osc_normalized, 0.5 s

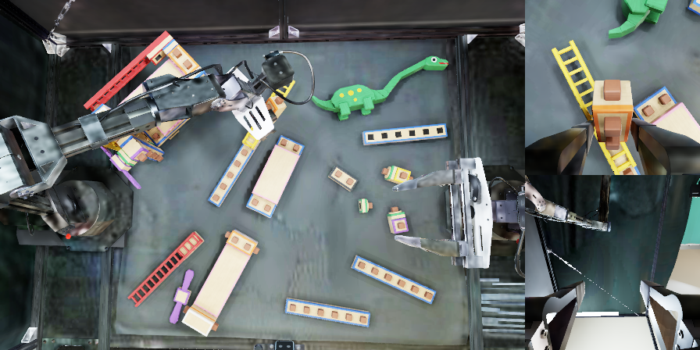R -7 -162 361, -2 98 20, -100 -2 0, 60. L 210 41 105, 11 -38 -92, -85 -52 12, 31. Camera -6 5 862, 10 6 -99, 0 -100 -6

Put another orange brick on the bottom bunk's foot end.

[0.000, 0.000, 0.000, 0.000, 0.000, 0.000, -1.00, -0.038, -0.054, -0.008, -0.049, 0.329, 0.458, 1.00]
